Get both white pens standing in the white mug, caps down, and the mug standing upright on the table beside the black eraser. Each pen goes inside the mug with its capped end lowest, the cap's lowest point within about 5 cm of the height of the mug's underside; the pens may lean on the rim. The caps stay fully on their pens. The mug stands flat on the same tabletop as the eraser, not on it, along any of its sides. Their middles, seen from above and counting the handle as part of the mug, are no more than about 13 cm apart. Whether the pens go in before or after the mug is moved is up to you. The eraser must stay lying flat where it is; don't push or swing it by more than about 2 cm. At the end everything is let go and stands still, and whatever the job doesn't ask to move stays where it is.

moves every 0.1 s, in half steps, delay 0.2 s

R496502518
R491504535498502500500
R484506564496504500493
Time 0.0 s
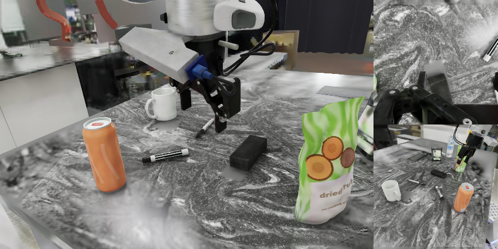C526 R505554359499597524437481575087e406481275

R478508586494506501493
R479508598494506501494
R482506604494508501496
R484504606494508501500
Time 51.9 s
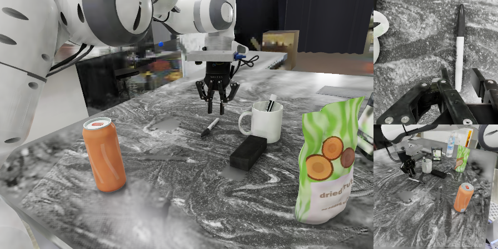C526 R518584438490596475410502544035e463501354

R490494503497502506500
R490494503497502506500
R490494503497502506500
R488492503499502506500
R488492503499502506500
R488492503499502506500
R490492503499502506500
R490492501497502506500
R490492501497502506500
R490492501497502506500
R490494503499502506500
R490494503499502506500
R492494503
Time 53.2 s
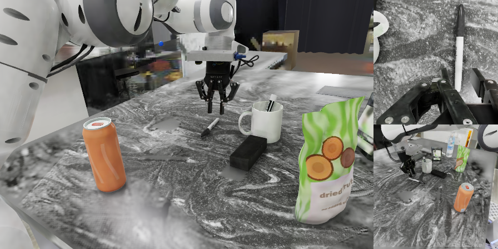C526 R518584438489596474410501545035e463501354

R494496501
R494496501
R494496501
R494496501
R494514501
R496528500
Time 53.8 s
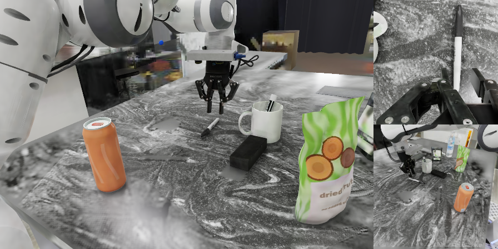C526 R517583438488596475411501545035e463502354

R498538500
R498540500
R500536502
R502532504
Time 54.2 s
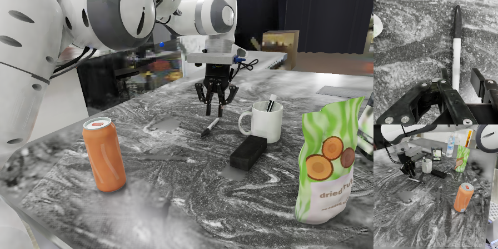C526 R517587437486595473411500545035e464503355

R502528504
R500526502
R500526502504502498500
R500524500
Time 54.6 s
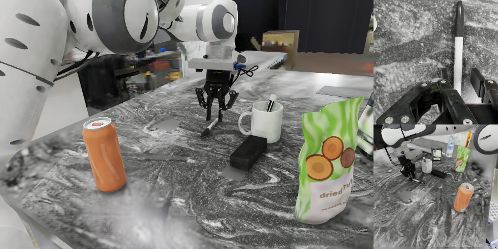C526 R517591438486595472411499545035e464504356

R500518500
R500514500
R502510500
R502510500
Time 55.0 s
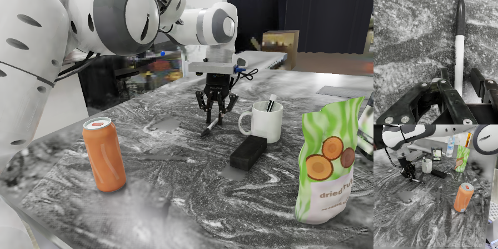C526 R517593438486595472411499545035e464504356

R502510500
R502510500
R502510500
R500510500
R500510498
R500508496
R500508496
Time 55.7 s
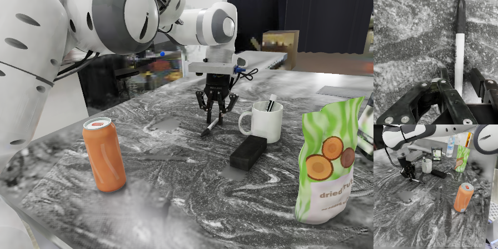C526 R517593438486596474411500545035e464504356

R500508496
R500508496
R500506496
R500504496
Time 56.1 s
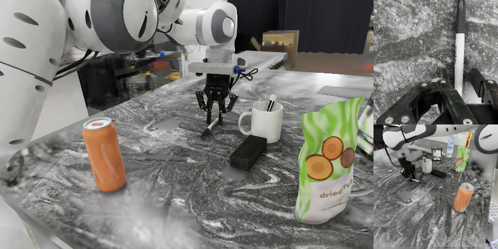C526 R517593438486596474411500545035e464504355

R500504496500502500466
R500504496500502500466
R498504496500502500468
R494504497498502500478
R492504499498502500488
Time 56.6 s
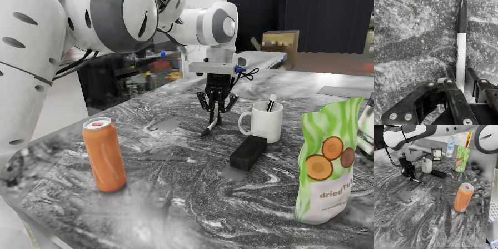C526 R518593438487596474411500545012e464503355

R492504497498502500491
R492504497498502500491
R492504497498502500491
R492504499
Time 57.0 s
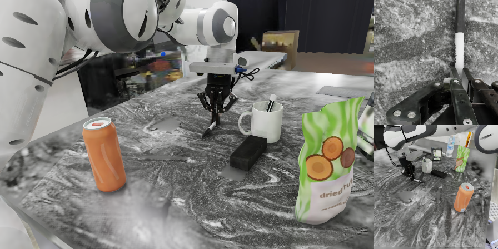C526 R518593438487596475411500546010e464502354

R492504499
R492504499
R492504497
R494492497
R497478494500502498491
R505452489507508489491
R513426485514512483491
R522406476521516472491
R527396465527520467491
R528396455529522463491
R529400447528522461491
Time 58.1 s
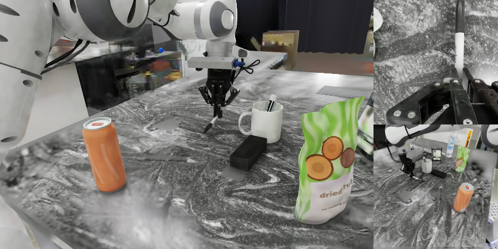C526 R522584439495599485415504552010e460496349

R529406443526522461491
R531410443526522459491
R531414447526520459491
R531416449528520459491
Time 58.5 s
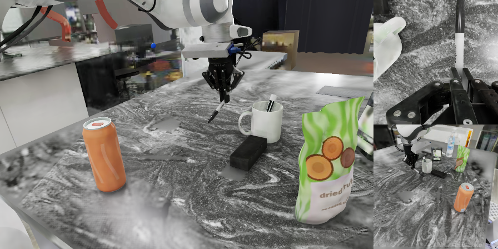C526 R527571435512599501423508563010e452484336

R530418451528520459491
R530420453528520459491
R532424455528520459491
R532426457528520459491
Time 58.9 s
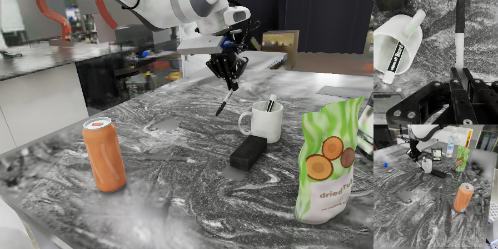C526 R533560431531594514433511573010e444478325

R540424452528522459491
R547420449528522461491
R557422444528520461491
R565424442528520461491
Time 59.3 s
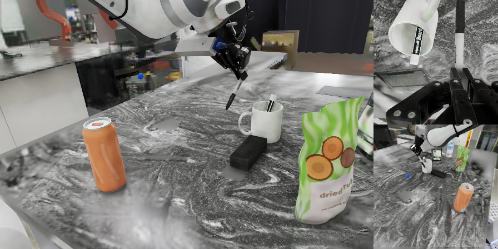C526 R539551426551583523444511582010e438475316

R563436444526520461491
R554448451523518466491
R545456462519514472491
R528464475512508481491
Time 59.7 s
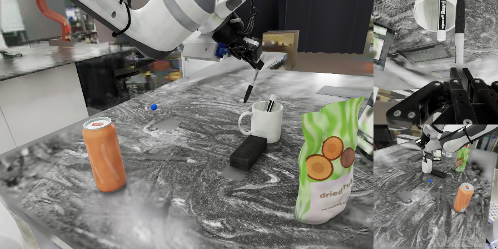C526 R549543418567568528455507589010e436473311

R526466481512508481491
R527468483512508479491
R527470483510508479491
R527472483510508479491
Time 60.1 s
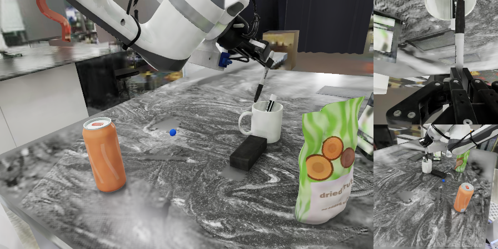C526 R552542415574561530460503592009e435473310

R525470488508508481491
R525474490508506481491
R525476490508506481491
R525478492508506481491
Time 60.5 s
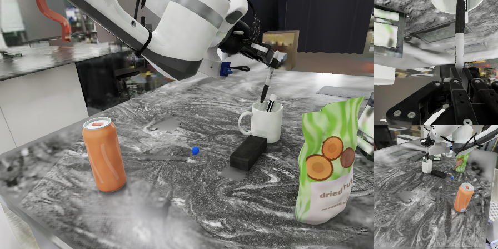C526 R554542413579554530464500593009e435473310

R522476496505504485491
R520476500501502490491
R518474502499502490491
R518474502499500490491
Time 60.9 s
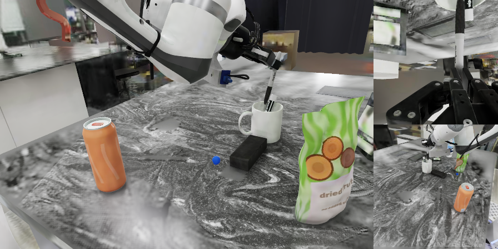C526 R555542411581550530466498594009e435473310

R518474502499500490491
R518474502497500490491
R518474502497500490491
R518474502497500490491
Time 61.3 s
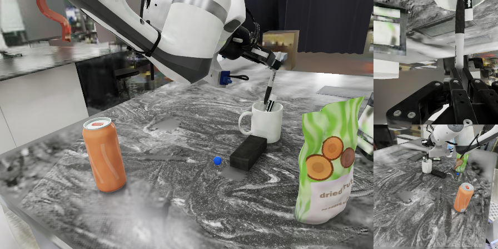C526 R555542411581550530467498594010e435473310

R518474502497500490491
R518474502497500490491
R518474502497500490491
R518474502499502492491
R516476504499502494491
R512484503
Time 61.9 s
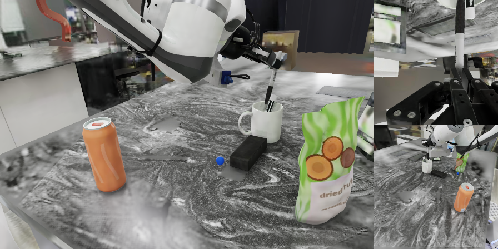C526 R556541411582549530466499594010e435473310

R508490503
R508494501
R508494501
R508494501
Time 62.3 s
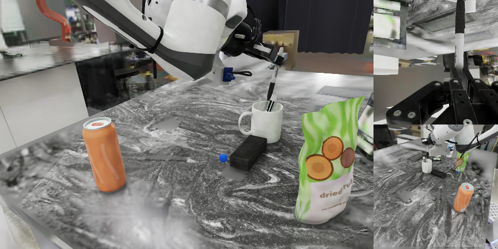C526 R557540411582548530466499594010e435473310

R508494501
R508494501
R508494501
R506496501
R504500502
R504502502
R502502502
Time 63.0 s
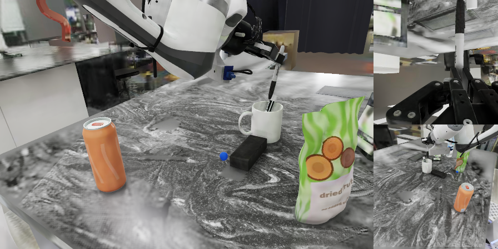C526 R557539411583547530467499594010e435473310

R500532500
R498562496
R498562496
R495578492
R493578489
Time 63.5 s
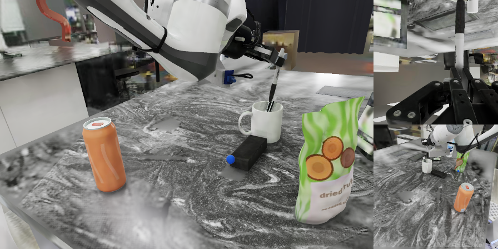C526 R557544411583546530466500594009e437474311

R491578487
R489570487
R489558489
R489548491
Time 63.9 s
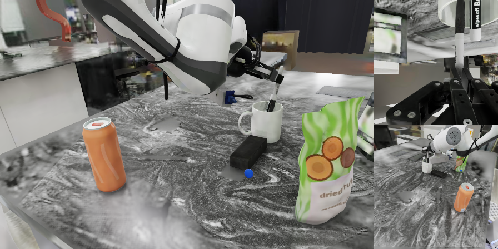C526 R557554410583547530466500594009e440474313

R489542491
R489536491
R489532491
R489530493
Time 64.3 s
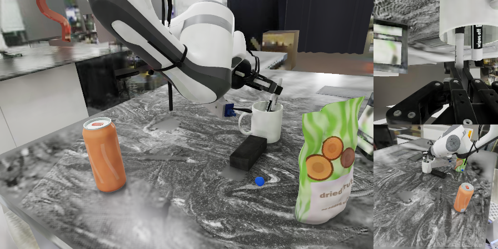C526 R557559410583547530466500594009e442475315

R489530493
R489530493
R489526493
R489520493
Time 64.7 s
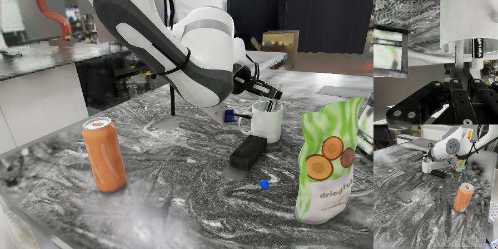C526 R557562410583547530466500594009e442475316

R489516493
R489512493
R489510493
R489510493
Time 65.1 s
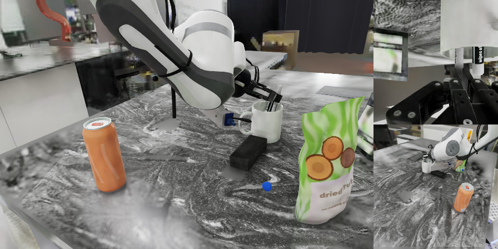C526 R557564410583547530466500594009e443475316

R489510493
R489510493
R489510493
R489508493
R491504495
R494500499
R496496498
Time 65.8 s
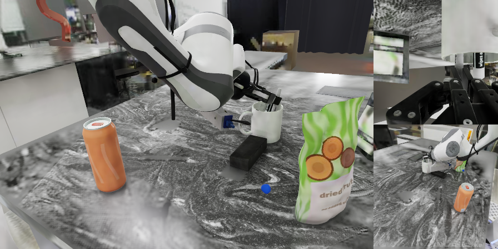C526 R556565409583548529467500594009e443475316

R496496500
R496496498
R496496498
R496496498
R496496498
R496496498
R496496498
R496496498
R498496498
R498496496
